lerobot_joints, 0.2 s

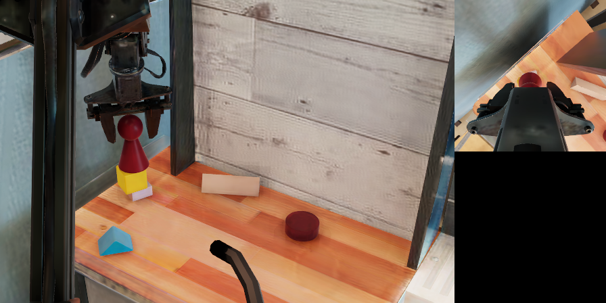R joints 38 40 -18 5 54 -15, 360 292 98, 15 18 -97, 77 -64 0, 41. Camera -134 -216 501, 68 50 -53, 59 -81 0
{"j1.pos": 37.9, "j2.pos": 39.6, "j3.pos": -18.5, "j4.pos": 4.7, "j5.pos": 54.4, "j6.pos": -15.1, "grip.pos": 74}

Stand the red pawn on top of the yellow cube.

{"j1.pos": 37.8, "j2.pos": 36.9, "j3.pos": -17.6, "j4.pos": 4.6, "j5.pos": 56.1, "j6.pos": -15.0, "grip.pos": 99}
